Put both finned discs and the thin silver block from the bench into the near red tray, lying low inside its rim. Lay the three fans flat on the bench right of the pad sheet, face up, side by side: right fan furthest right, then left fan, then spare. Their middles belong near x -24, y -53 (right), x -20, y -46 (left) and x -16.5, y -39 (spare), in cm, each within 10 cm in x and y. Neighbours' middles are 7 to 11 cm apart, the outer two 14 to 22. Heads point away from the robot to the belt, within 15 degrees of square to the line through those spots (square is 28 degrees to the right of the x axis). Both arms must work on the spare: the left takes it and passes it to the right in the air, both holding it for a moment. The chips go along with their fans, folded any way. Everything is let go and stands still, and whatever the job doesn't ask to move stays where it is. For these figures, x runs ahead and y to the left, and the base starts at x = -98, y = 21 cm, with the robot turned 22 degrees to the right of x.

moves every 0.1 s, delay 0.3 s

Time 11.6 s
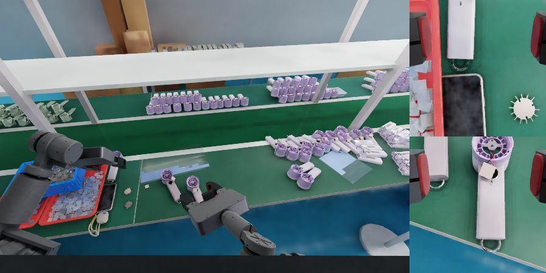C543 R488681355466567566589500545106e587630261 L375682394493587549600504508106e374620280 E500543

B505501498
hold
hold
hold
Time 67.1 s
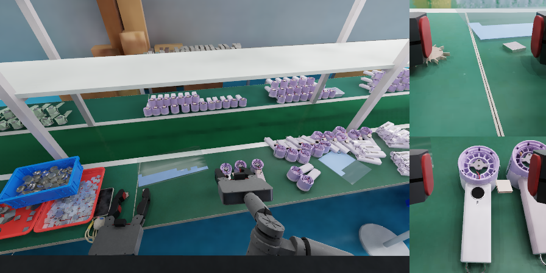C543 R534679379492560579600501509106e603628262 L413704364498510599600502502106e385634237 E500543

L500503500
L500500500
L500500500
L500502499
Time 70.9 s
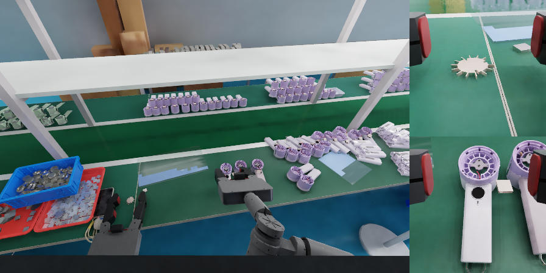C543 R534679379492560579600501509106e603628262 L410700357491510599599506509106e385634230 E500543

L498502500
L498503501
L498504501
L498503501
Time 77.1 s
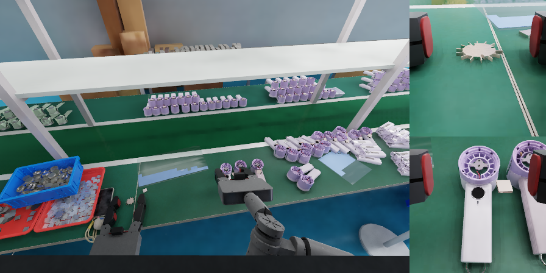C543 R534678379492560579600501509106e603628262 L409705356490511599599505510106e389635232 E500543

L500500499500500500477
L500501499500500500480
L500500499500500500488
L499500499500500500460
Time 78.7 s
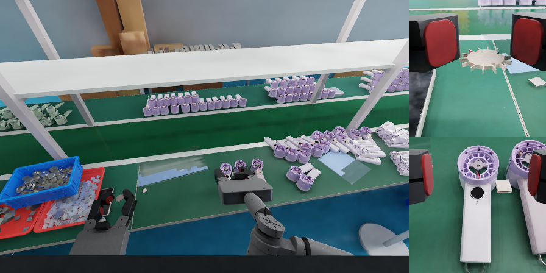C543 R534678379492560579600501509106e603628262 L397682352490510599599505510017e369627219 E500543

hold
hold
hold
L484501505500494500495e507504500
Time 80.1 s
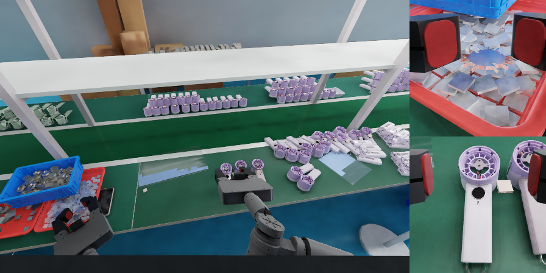C543 R534678379492560579600501509106e603628262 L351697343433526569573506568015e389634220 E500543

L500499501500501500540
L500498501500501500540
L500495501500500500540
L500492500500500500523
L501476500500500500540
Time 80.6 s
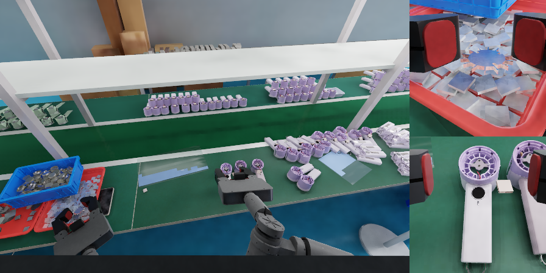C543 R534678379492560579600501509106e603628262 L351697343433526570573506568049e389634220 E500543

L500462500500500500538
L518462507502507501519
L537467514503514502500
L545470517503516502500
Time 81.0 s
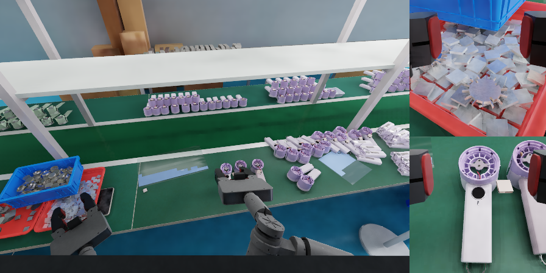C543 R534679379493560579600501509106e603628262 L351690343433526569573506568096e388633217 E500543

L544469517504516502500
L545468517504516502500
L545469517503516502500
L526482510502509501500
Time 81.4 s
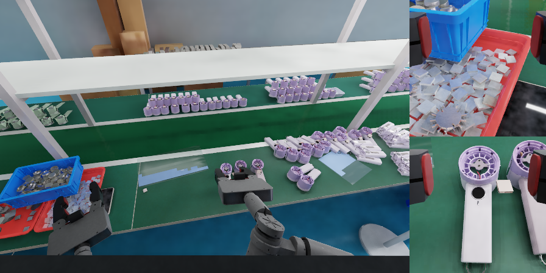C543 R534679379492560579600501509106e603628262 L367674350448520583585505552106e380630213 E500543

L507495502501503500500
hold
hold
hold
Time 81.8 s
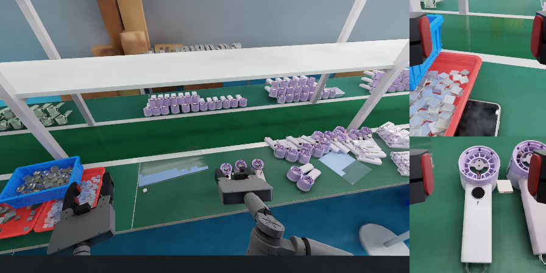C543 R534679379493560579600501509106e603628262 L379666355460517590592505539106e374628212 E500543

hold
L502501501e501501501
L508504504501501501500e503502504
L515509508502503501500e506505509
L522514512503505501500e507506512
L528518514504506501500e510508516
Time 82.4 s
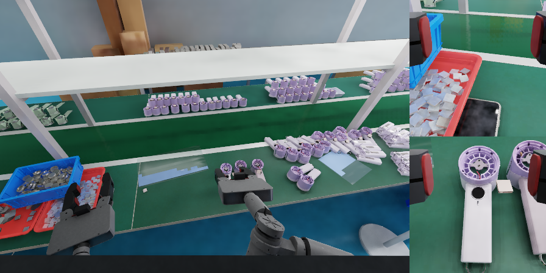C543 R534679379492560579600501509106e603628262 L380666355460516590592505539106e375628213 E500543

L533521516504507502500e513509520
L537524517503508502500e514509522
L540527517503509501500e514508524
L541529517502510500500e515507525
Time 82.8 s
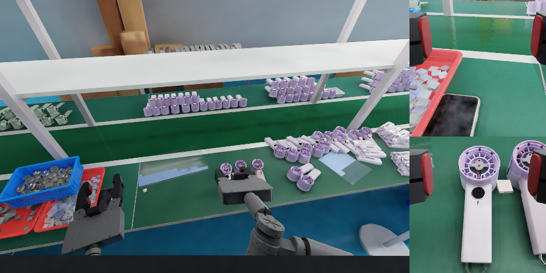C543 R534678379492560579600501509106e603628262 L391675360468511594595505532106e379631219 E500543

L540529515501511500500e514505525
L538530513500510500500e514504525
L534529511500509500500e515503524
L530525509499509500500e513502521
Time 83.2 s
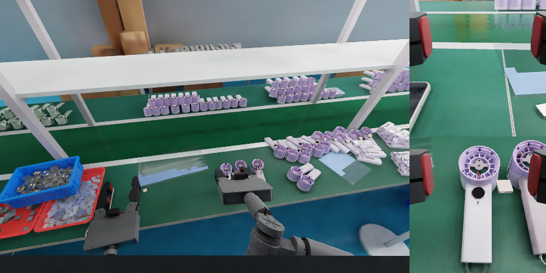C543 R534678379493560579600501509106e603628262 L407687367482509598598505518106e385634229 E500543

L524521506499508500500e509501517
L518516504499505500500e508500514
L511509503e506500509
L504503502e502500503
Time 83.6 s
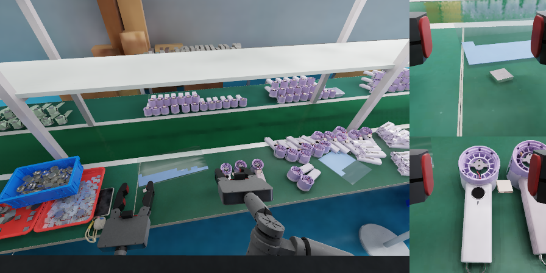C543 R534678379493560579600501509106e603628262 L420699370494510599600506505106e390635237 E500543

hold
hold
hold
hold
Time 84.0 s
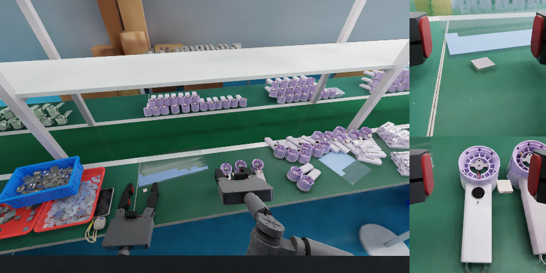C543 R534678379493560579600501509106e603628262 L423701371496511599600506503106e392635240 E500543

L500501500500501500500
L501503500
L502504500
L502503500
L501502501500501500500
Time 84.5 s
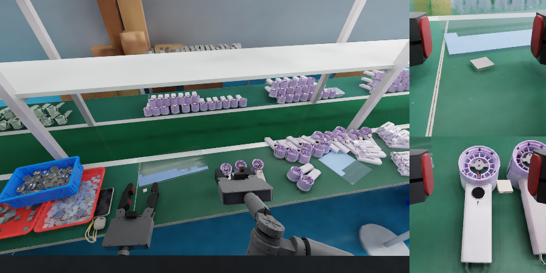C543 R534678379493560579600501509106e603628262 L423702371497511599600505503106e392635240 E500543

L500503501
L500503500
L500503500
L500503500
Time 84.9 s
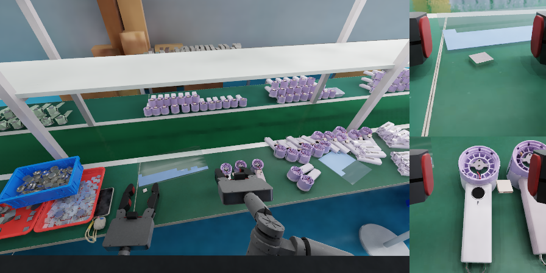C543 R534678379493560579600501509106e603628262 L423703371497511599600505502106e394635242 E500543

L500503500
hold
L500501501
L500502500
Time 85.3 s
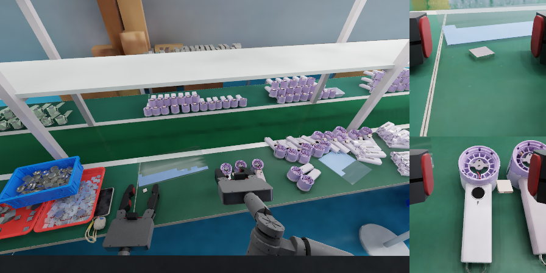C543 R534678379493560579600501509106e603628262 L423705371497511599600506502106e395635243 E500543

L500502500
L500502500
L500502500
L500500500
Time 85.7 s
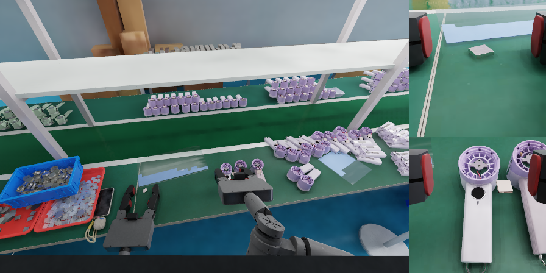C543 R534678379493560579600501509106e603628262 L423705371497511599600505502106e396635244 E500543

hold
hold
hold
L500500499500500500479
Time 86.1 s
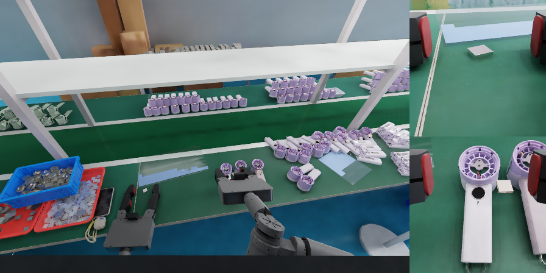C543 R534678379493560579600501509106e603628262 L423705371498510599600505502106e396635245 E500543

L500500499500500500479
L500500499500500500492
L500501499500500500477
L500501499500500500490
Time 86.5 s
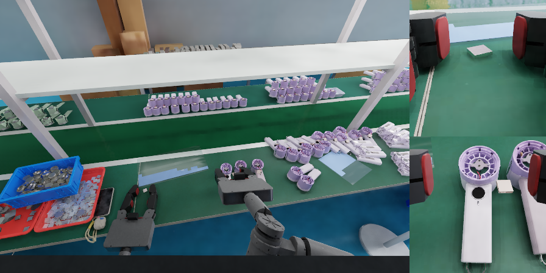C543 R534678379493560579600501509106e603628262 L424705371498510599600505502088e396635244 E500543

L500500500500500500476
L500501499500500500462
L500500499500500500468
L500500499500500500491
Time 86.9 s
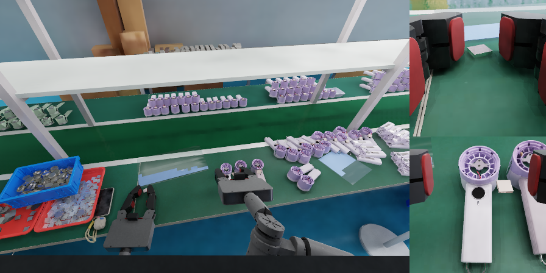C543 R534678379493560579600501509106e603628262 L424705371498510599600505502035e396635244 E500543

hold
L500488500
L500476500
L490463495
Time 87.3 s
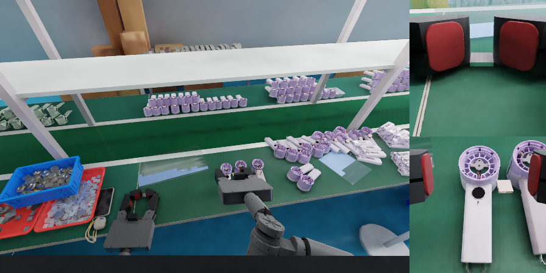C543 R534678379493560579600501509106e603628262 L424706370498510599600505502002e394635242 E500543

L482453491
L470457486
L461465483
L474483488
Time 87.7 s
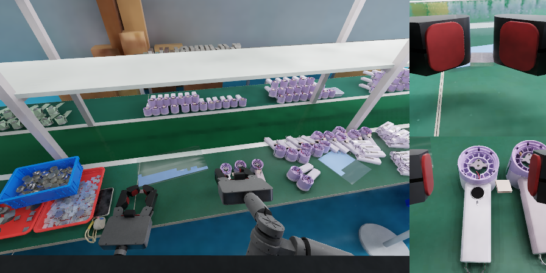C543 R534678379493560579600501509106e603628262 L420690369498510599600505502002e382633233 E500543

L492497496
hold
hold
hold
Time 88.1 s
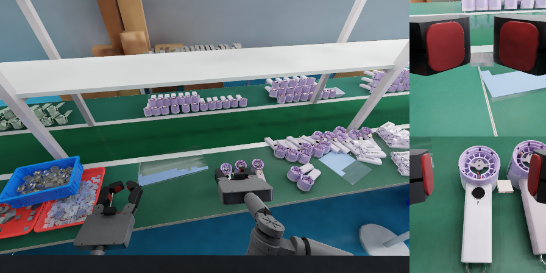C543 R534678379492560579600501509106e603628262 L409681365497511599600505502002e368628225 E500543

hold
L493502499500498500499e501500497
L473509498498495499499e501499490
L446517496496491498499e500496481
L422524489494486498499e501494473
L407526480493484499499e502493468
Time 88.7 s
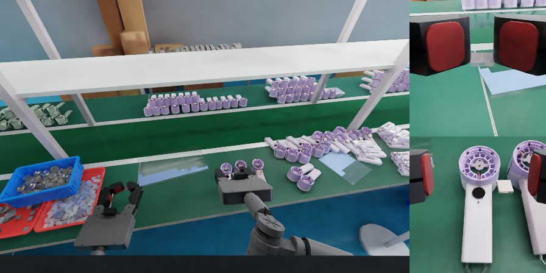C543 R534678379493560579600501509106e603628262 L406682365495511599600505505002e369627223 E500543

L400526472493483499499e503490466
L400522465494483499499e503489467
L411516462495485499499e503489471
L430510467496489500499e503490476
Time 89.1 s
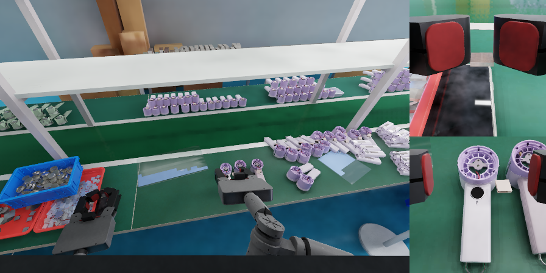C543 R534678379492560579600501509106e603628262 L368692358474520594596505526002e369625212 E500543

L458505478497493500499e502493485
L484502491e501497494
L498501498
hold
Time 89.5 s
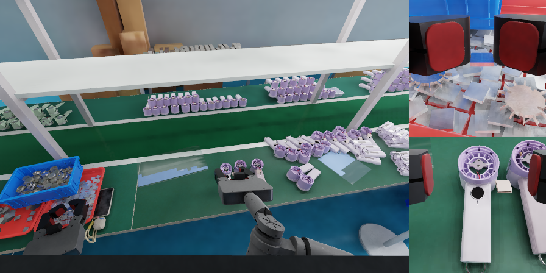C543 R534678379492560579600501509106e603628262 L338697345458526587590506542002e371622203 E500543

hold
hold
L499500500500501500540
L499499500500501501540
L500496500500500501540
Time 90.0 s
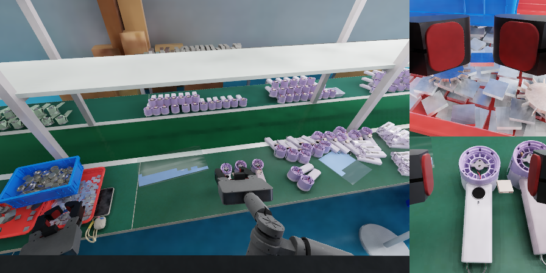C543 R534678379492560579600501509106e603628262 L338697344457526587590506543002e371621201 E500543

L500492500501500500525
L500475500501500500540
L500461499500500500540
L499455499500500500523
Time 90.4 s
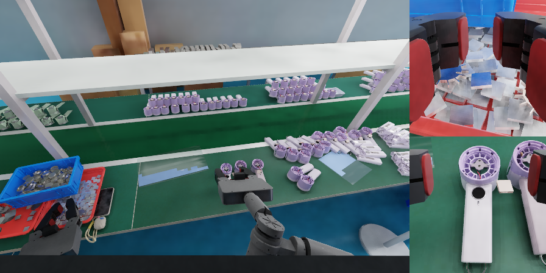C543 R534678379492560579600501509106e603628262 L339696345458526587591506542066e370620199 E500543

L499457498499500500506
L500475498
L500494499
hold
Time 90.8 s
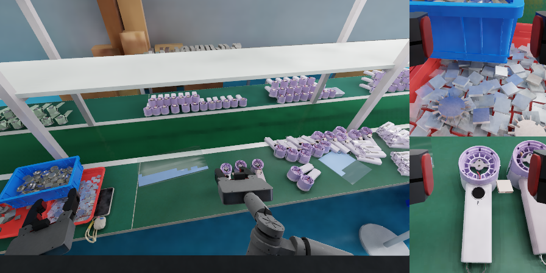C543 R534678379492560579600501509106e603628262 L339680345458525587590507542106e370616193 E500543

hold
hold
hold
hold
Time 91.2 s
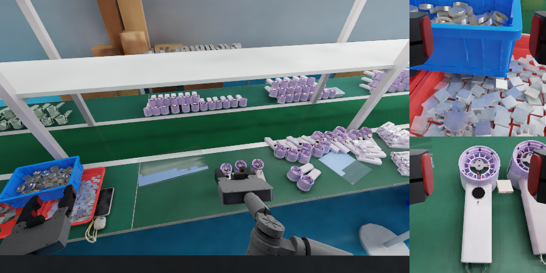C543 R534678379492560579600501509106e603628262 L338675345457525587590507542105e370614191 E500543

hold
hold
hold
hold
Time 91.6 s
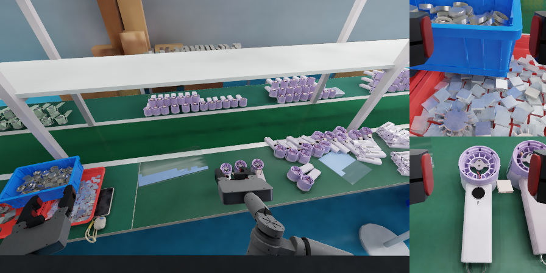C543 R534678379492560579600501509106e603628262 L338675345457525587590507542105e370614191 E500543

hold
hold
hold
hold
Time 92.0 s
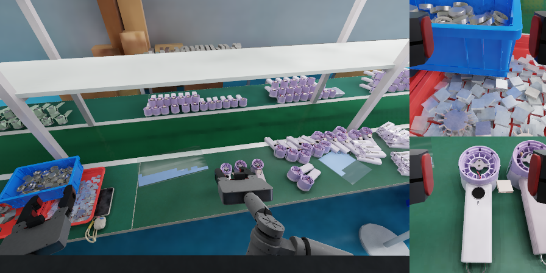C543 R534678379492560579600501509106e603628262 L338675345457525587590507542106e370614191 E500543

hold
hold
hold
hold
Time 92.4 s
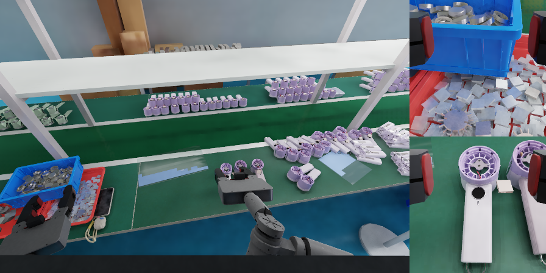C543 R534678379492560579600501509106e603628262 L338675345457525587590507542105e370614191 E500543

done
